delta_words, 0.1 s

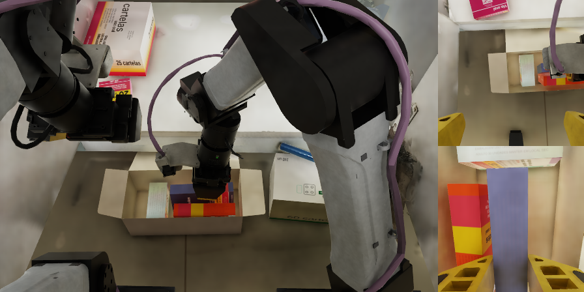R -33 624 334, -20 96 -18, -4 17 98, 24. L -175 399 305, 2 94 34, 100 -1 -2, 79. Camera 711, -1 82 57, 100 1 0

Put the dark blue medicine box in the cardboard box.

R right 1 down 10 near 7 cw 1 close 3 L right 0 tipaway 0 open 1
